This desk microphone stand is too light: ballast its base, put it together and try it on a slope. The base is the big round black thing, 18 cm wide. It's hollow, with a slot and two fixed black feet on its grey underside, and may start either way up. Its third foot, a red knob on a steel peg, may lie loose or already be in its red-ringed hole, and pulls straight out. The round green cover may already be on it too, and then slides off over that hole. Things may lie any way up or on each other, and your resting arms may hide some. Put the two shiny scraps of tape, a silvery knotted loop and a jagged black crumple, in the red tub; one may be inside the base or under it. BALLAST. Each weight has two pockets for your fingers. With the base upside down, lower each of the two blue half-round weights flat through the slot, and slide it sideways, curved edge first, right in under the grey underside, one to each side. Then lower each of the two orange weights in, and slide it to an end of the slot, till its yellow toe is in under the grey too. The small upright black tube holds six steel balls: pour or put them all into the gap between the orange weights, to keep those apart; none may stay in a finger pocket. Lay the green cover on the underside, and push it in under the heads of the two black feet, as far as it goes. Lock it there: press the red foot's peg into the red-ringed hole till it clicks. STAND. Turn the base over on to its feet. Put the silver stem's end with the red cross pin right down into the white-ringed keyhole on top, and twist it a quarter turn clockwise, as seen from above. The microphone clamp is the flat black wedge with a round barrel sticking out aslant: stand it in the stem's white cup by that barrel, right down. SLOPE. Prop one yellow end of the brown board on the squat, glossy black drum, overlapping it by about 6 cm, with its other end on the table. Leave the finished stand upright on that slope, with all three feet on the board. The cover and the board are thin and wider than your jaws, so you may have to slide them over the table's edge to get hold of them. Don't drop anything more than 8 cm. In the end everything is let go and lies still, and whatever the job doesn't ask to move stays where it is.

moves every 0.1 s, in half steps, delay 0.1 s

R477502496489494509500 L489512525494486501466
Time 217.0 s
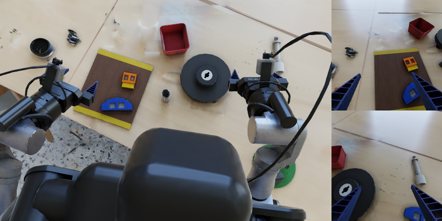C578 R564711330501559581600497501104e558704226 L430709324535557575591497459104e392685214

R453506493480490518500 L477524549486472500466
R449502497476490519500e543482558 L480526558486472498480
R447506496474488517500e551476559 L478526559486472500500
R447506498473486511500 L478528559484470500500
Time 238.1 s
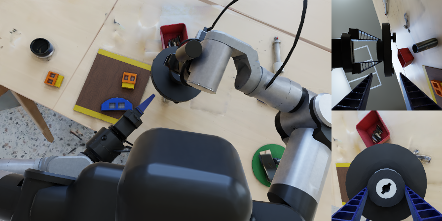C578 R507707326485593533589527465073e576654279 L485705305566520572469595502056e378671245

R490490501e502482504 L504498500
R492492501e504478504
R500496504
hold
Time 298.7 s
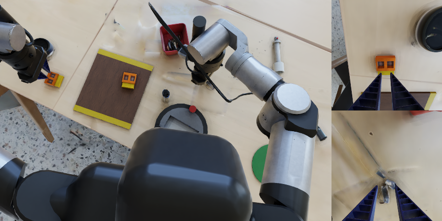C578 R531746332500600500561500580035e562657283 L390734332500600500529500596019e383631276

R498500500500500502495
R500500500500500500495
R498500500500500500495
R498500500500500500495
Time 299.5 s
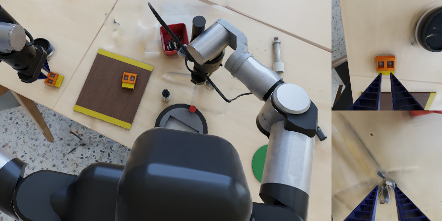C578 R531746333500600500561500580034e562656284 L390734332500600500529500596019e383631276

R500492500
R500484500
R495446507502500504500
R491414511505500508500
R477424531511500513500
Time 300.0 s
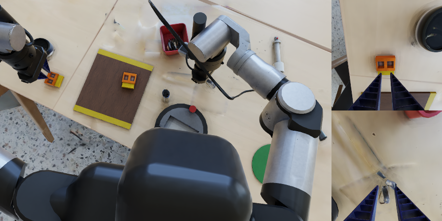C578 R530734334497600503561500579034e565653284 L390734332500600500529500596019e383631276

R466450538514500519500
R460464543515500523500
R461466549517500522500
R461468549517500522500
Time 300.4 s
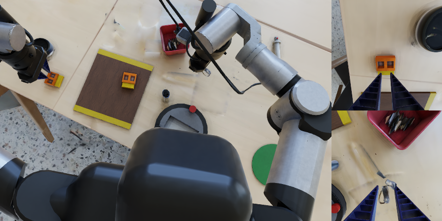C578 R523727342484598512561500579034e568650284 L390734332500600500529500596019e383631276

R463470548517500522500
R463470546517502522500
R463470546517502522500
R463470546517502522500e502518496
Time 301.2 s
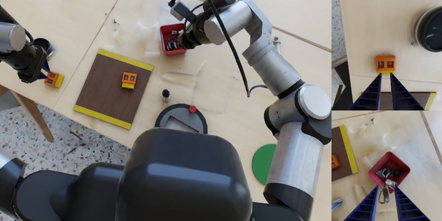C578 R506715363455582536562499579034e568654283 L390734332500600500529500596019e383631276

R478498522507500513500
R475504531510500515500
R479508524507502513500
R489514513505502508500
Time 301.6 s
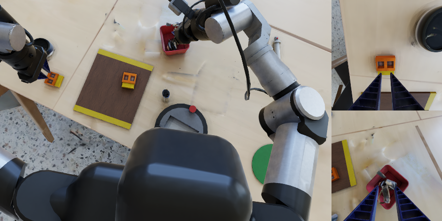C578 R502715368449575541562500579034e566656283 L390734332500600500529500596019e383631276

R496522504
R500522502
R500516502
R502514502
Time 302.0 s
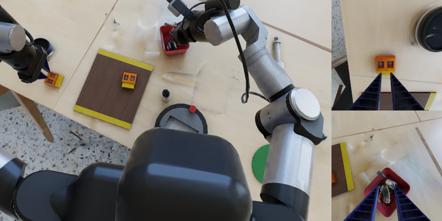C578 R501719369448575541562500579034e565659282 L390734332500600500529500596019e383631276

R500514502
R500514500
R500514500
R500512500
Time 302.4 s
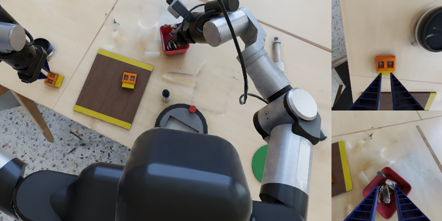C578 R501721369448575541562500579034e564659282 L390734332500600500529500596019e383631276

R500506500
hold
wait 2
R504522500
R506538499
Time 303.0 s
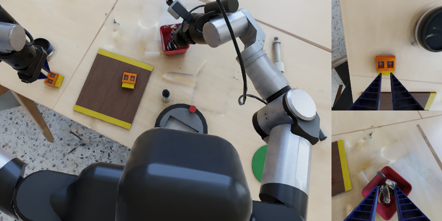C578 R501723369448574542562499579034e564661282 L390734332500600500529500596019e383631276

R506544495
R502522498
R502518498
R500518500
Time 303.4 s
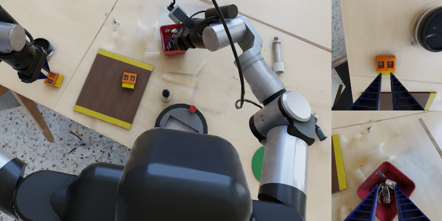C578 R502729369448575542562499579034e562663281 L390734332500600500529500596019e383631276

R500522498
R500516500
R500514500
R498512500
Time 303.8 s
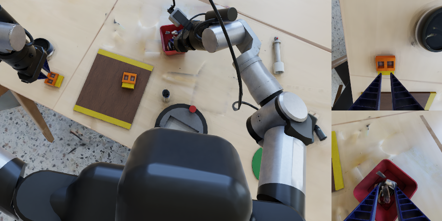C578 R502733369448575541562499579034e561664281 L390734332500600500529500596019e383631276

R498512498
R500512498
R500510500
R500504500500500502514
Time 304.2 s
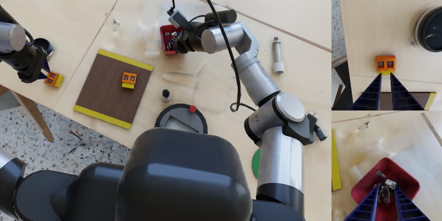C578 R502735369448575541562499579034e560665281 L390734332500600500529500596019e383631276

R500500500500500502512
R500498500500500502506
hold
hold
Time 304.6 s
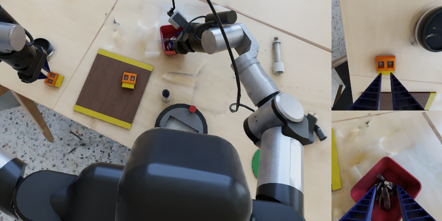C578 R502736368447574541561500579045e560666281 L390734332500600500529500596019e383631276

hold
hold
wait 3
L500516500
L500528500
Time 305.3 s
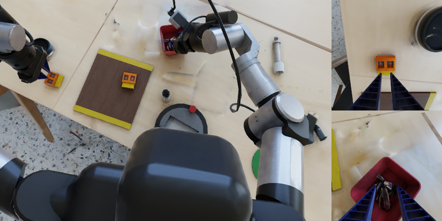C578 R502735369447574541562500579045e560666281 L390735332500600501529500596019e383631277

L502530496
L500520498
L500518498
L502516500
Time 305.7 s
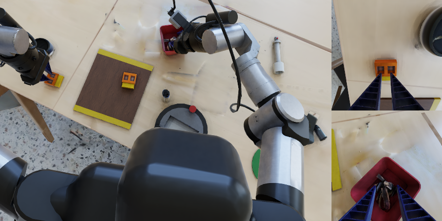C578 R502735369447574541562500579045e560666281 L390739332500600500529500596019e384634278

L502516500
L502512500
L500512498
L502512500
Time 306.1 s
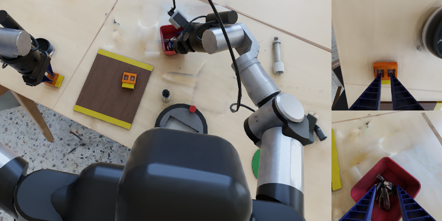C578 R502735369447574541562500579045e560666281 L390742332500600500529500596019e384635278

L502512500
L502508500
L500504500500500500481
L502502500500500500481
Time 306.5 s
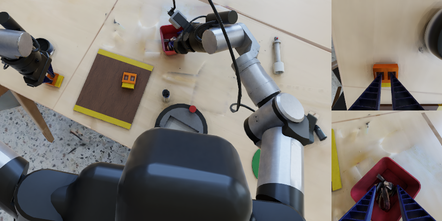C578 R502735369447574541562500579045e561665281 L390743332500600500529500596007e385635278

L502502500500500500494
L502502500500500500494
L502502500500500500494
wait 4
R500452500 L506460497
R500406500 L510418497
R511414489506500503500 L530426495502504500494
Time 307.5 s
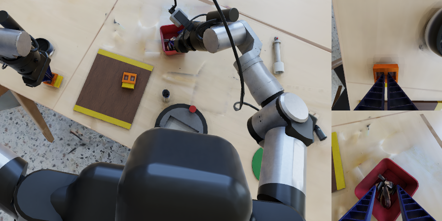C578 R503724368447573542562501578045e568664279 L391734331499600500528500596007e383632276

R523448471509502507500 L553458486
R541490455509504509526 L566480475498506498494
R541502451511504511526 L564484477
R544514447505508511513 L564488475500506500494
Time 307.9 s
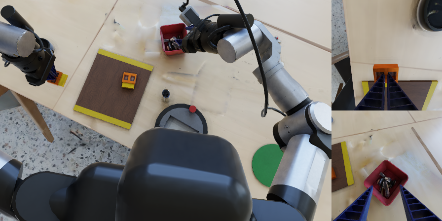C578 R510720361444567548565500576068e581664272 L402730327500600500530500595007e382627274

R543510449503514512500e559532433 L564488475500506500494
R545510451499518510500e551530434 L566490475
R545510451495518513500 L564490475500506500494
R547508455495520511500 L566490475500508500494
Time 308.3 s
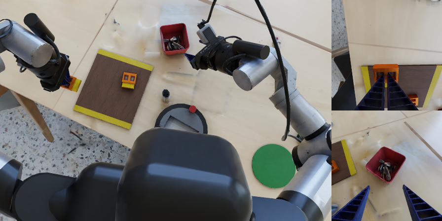C578 R520722351445562555574506567070e593669258 L415728322499600500532500595007e383625275

R549510454493524509500 L568490475500506498494
R547510453491524509500 L566490477
R547510453489524509500 L564490477500506500494
R547510453487526509500 L566492477500506500494
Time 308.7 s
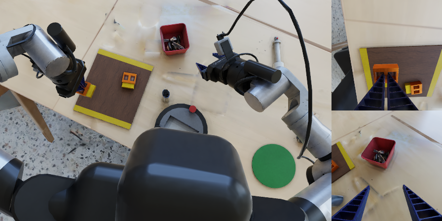C578 R531724342451563561584517551070e601670246 L428726317500600500535500594007e385625277

R549510454487528509500 L566492475502506500494
R549512454485528510500 L564492475502506500494
R551512452485530508500 L566492475500506500494e519516524
R551510454485530508500e510504447 L564494477500506500494e523518528
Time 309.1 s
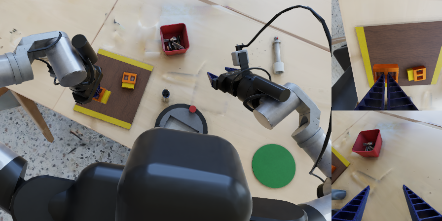C578 R542726332460566564592528528070e605670235 L441725312500600500537500593007e389626282

R547510453483528508500e509502451 L565496473
R551510454481530508500 L563494473500506500494
R551510454481530508500 L564492477500508500494
R549510452481530508500 L558494480
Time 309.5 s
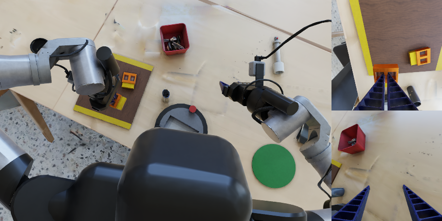C578 R552728322470573562593536503070e608668226 L455724306500600499540501592007e395628288

R549510452481530508500 L554496480
R549510452479530506500 L552496480502504500494
R549510450479530506500 L550496482502506500494
R549508452481528506500 L550496482
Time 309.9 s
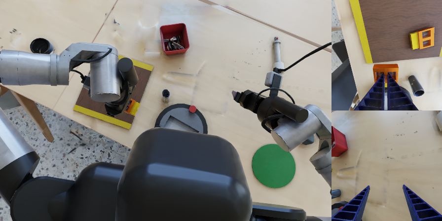C578 R562730312479580556588540476070e610664219 L466724302500600500541500591007e403630293

R549510450479528506500 L552496480500504500494
R549510450479528506500e503486472 L552496480
R549510450479528506500e503488472 L552498482502504500494
R549510450479528506500 L551498484e546518519
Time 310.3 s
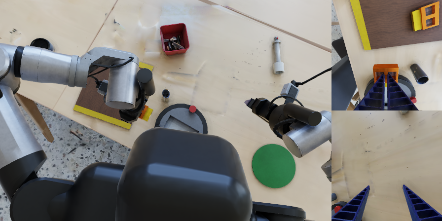C578 R572732301484587546578539452070e612659213 L476724297500600500543500590007e412632298

R553510452478526504500 L551498484500504500494e548520517
R553510450478526504500 L552500482
R551510450478526504500 L552500482500502500494
R551510448476524503500 L552498482502504500494
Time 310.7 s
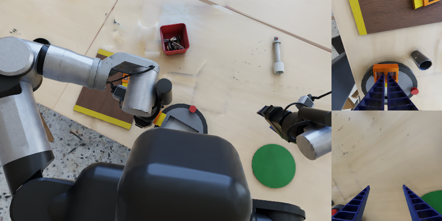C578 R583734289488594532565532431070e613654209 L489724293500600499545500589007e424635302

R551508448476522503500 L551498484
R551508448478522502500 L551498484502504500494
R551508448478522502500e498492486 L551500484
R548508446478520502500e499496488 L553500484
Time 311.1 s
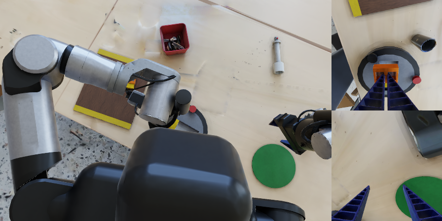C578 R592736280490598519554521419070e614650207 L498724289500600500547500588007e433636303

R547508449478518502500 L553502484500504500494
R545508449478516502500 L545506487
R538506460484514500500 L533508490
R531504466486510500500 L525508493
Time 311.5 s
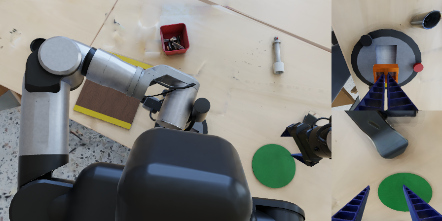C578 R600737269490599505543509410070e614648206 L508726285500600499549500587007e443638303

R518502480492506501500 L514504498
R514504484494506501500 L508508501
R514504482492506501500 L506514501
R516502482492504501500 L506516497e508520499
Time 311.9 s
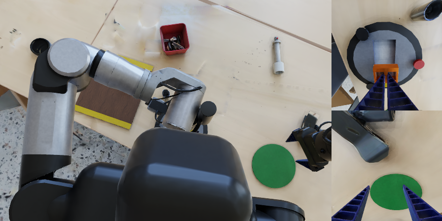C578 R603737266489599501540505409070e614647206 L509728285500600500549500587007e446639303

R512502485494504501500 L504512498e506518499
R511502487496504498500 L504508500
R509502489496504498500 L504508502
R509502491496502500500 L502508500502502502494
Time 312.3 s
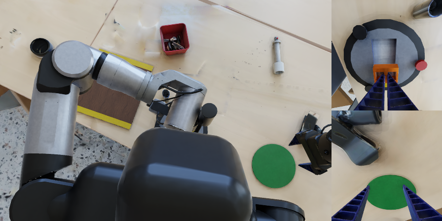C578 R605738263489599498538502408070e614647206 L510730285500600500549500587007e447642303

R509502491496502500500 L502508498
R509502491496504500500 L504506500
R507502491 L502504502
R505502493
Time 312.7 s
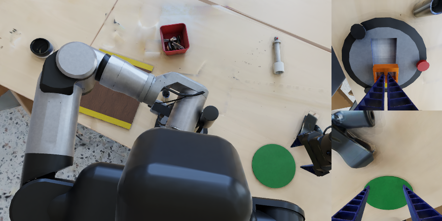C578 R606738262489599497537501407070e614647206 L510731284500600501549500587007e448642302

R502500498
hold
hold
L500504498
L497506494498500498494
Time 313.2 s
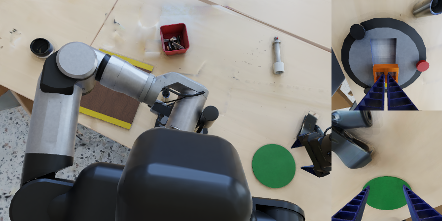C578 R606738262489599496537501407070e614647205 L510731285500600501549500587007e448643302

L497502494
L498504498
L500508498
L500510498
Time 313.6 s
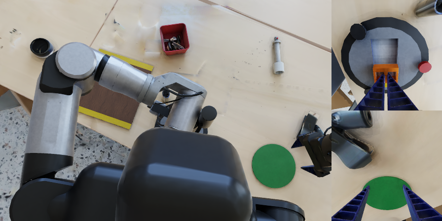C578 R606738262489599496537501407070e614647205 L510733284500600500549500587007e447644302

L500510500
L500510500
L500508500
L500508500
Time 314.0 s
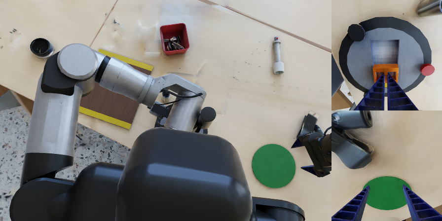C578 R606738262489599496537501407070e614647205 L510735284500600500549500587007e447645302

L500510500
L500510498
L502508500
L502508500
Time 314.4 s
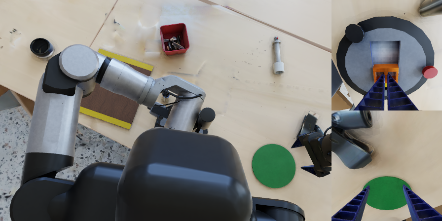C578 R606738262489599496537501407070e614647205 L510736284500600500549500587007e447646302

L500510500
L500510500
L500508500
L500500500
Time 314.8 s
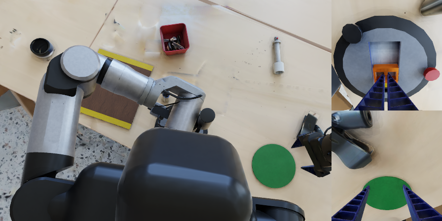C578 R606738262489599496537501407070e614647205 L510737284500600500549500587007e448646302

hold
L500498500
L498496500
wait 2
L502498498500500500514
L502498496500500500514
L511498491500500500510
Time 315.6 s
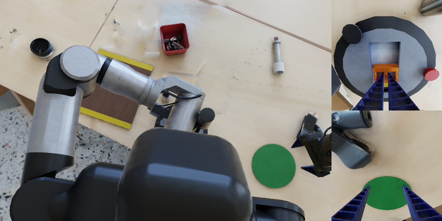C578 R606738262489599496537501407070e614647205 L510737284500600500549500587019e448646302

L519498488
L521498490
L517498492
L515498492
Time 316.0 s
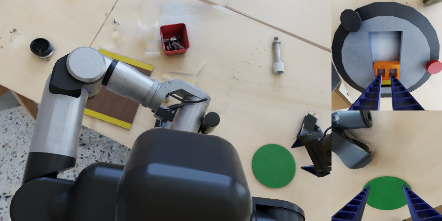C578 R606738262489599496537501407070e614647205 L514737281501600500549500587019e451647301

L510500497
L508500497
L508500495
L508498495
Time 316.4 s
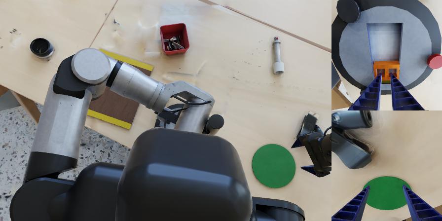C578 R606738262489599496537501407070e614647205 L516737280501600500549500587019e453647301

L508498497
L510498497
L508500497
hold
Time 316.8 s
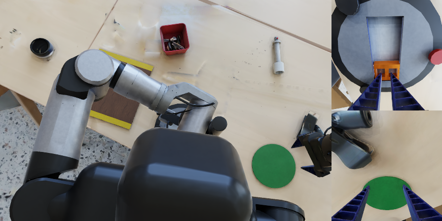C578 R606738262489599496537501407070e614647206 L517737279500600500549500587019e455647300

hold
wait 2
R500506500
R500510500
R500512500
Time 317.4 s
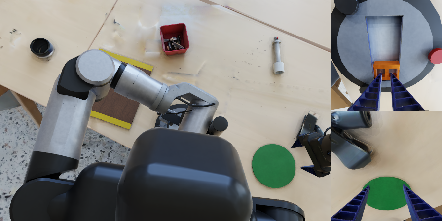C578 R606739261489599496536500407070e614647206 L517737279500600500549500587019e455647300

R500512502
R500512502
R500512502
R500512502
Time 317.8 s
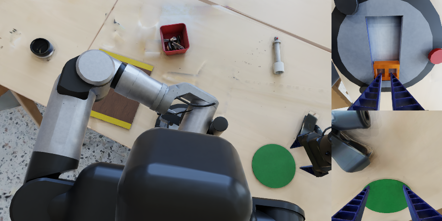C578 R606741262489599496536500407070e614649206 L517737279500600500549500587019e455647300

R500514502
R500512502
R500512500
R500512502
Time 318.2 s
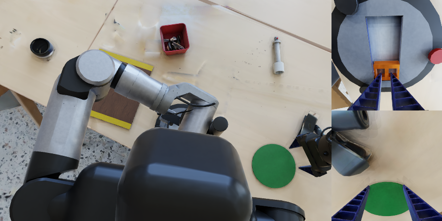C578 R607743262489599496536500407070e614650206 L517737279500600500549500587019e455647300

R498512500
R500512502
R500514502
R500512502
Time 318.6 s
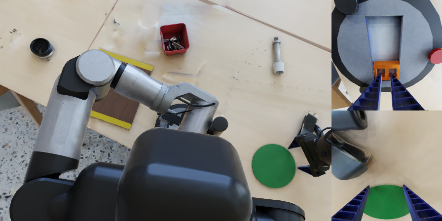C578 R607745262489599496536500407070e613651207 L517737279500600500549500587019e455647300

R498506500
R500500500
hold
R500498500
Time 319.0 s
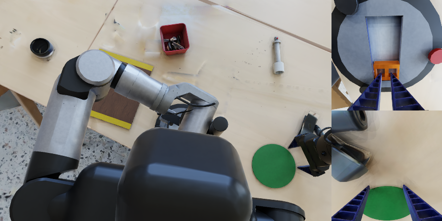C578 R607745262489599496536500407070e613652207 L517737279500600500549500587019e455647300

hold
hold
R492500499 L494470503
R486498498 L487442507
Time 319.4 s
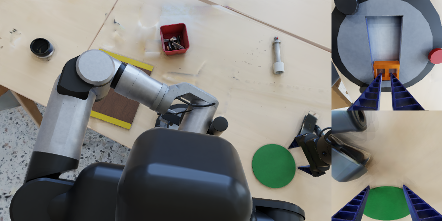C578 R606745262489599496536500407070e613651207 L517735279500600499549501587019e454646301

R488498497498498500500 L487444513
R473500491 L474464521500510500500
R452500481 L459474529498520500500
R441500476 L450492540498522500500
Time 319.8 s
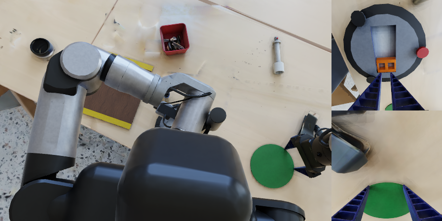C578 R600745259489599495536499407070e613651205 L512726283501600499555501583019e448641302

R443500478 L448508540496526498500
R443500478 L446514540494526499500
R441500476 L446512540496526500500
R439500476 L446512544498526500500
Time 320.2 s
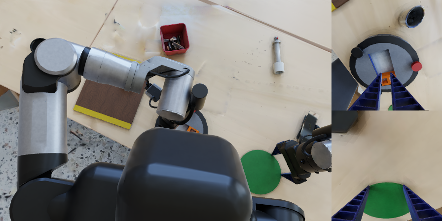C578 R589745255489599495537499407070e612651202 L502727292502600496572502570019e436641303

R439500476e490518481 L446512544496526500500e449514495
R437502477e490522481 L446512544496526500500e453514495
R439500476 L448512544498526498500
R439500474 L447510546500526498500
